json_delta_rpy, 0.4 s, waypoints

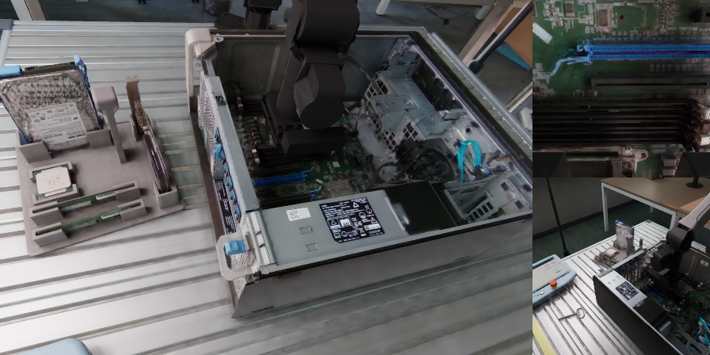R 304 149 38, -2 0 -100, 56 -83 -1, 27. Camera 751 198 476, -60 -5 -80, -32 93 18

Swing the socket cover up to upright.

{"arm": {"position": {"x": 0.0, "y": 0.3, "z": 0.0}, "rotation": {"roll": 0.3, "pitch": 0.0, "yaw": 0.4}, "grip": 0.04}}
